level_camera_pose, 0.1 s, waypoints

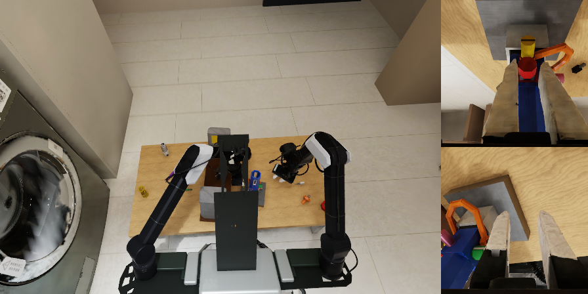R 243 1078 536, -23 97 12, 84 26 -47, 25. L 70 1064 515, 29 96 -6, 19 1 98, 21. Camera 1439, -2 83 56, 100 3 0
R561769384477597512584526453025 L518766379529596494519501598021

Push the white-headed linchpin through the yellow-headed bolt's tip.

R566770386479597511595522478025 L518766379528596494518501598020
